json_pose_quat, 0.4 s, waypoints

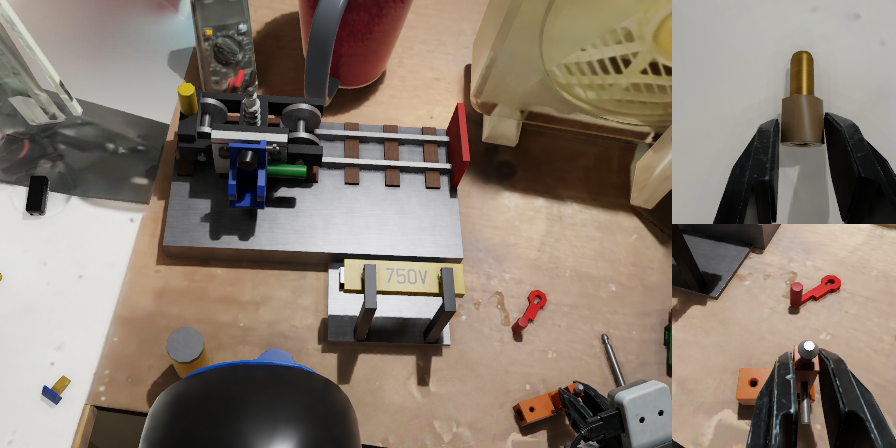R 145 -314 56, 83 24 -50, 27 -96 0, 12. L 262 318 16, 60 -25 -76, -39 -92 -1, 22. Camera -3 -2 716, 46 -10 -88, -5 -99 9
{"right": {"position": [0.145, -0.314, 0.056], "rotation": [0.069, -0.857, -0.119, -0.497], "gripper": 0.012}, "left": {"position": [0.262, 0.318, 0.016], "rotation": [0.064, 0.919, -0.190, 0.339], "gripper": 0.022}}

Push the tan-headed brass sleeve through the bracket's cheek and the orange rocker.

{"right": {"position": [0.171, -0.305, 0.107], "rotation": [0.084, -0.759, -0.212, -0.609], "gripper": 0.000}, "left": {"position": [0.293, 0.257, 0.055], "rotation": [0.105, 0.850, -0.365, 0.365], "gripper": 0.000}}
